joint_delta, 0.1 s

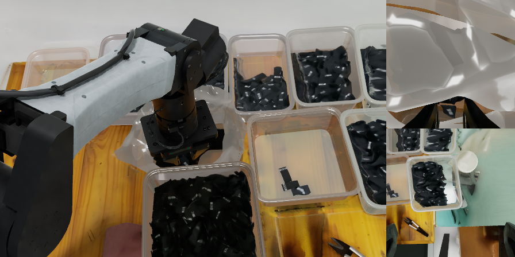R joints -12 77 98 -84 -7 -12, 276 -303 299, 46 3 -89, 3 -100 -1, 98. L joints -27 121 94 -64 0 -47, 355 88 40, -1 1 -100, 35 -94 -1, 25. Camera -3 -1 703, 52 10 -85, 6 -100 -8

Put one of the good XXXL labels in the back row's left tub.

L507480497541500517501
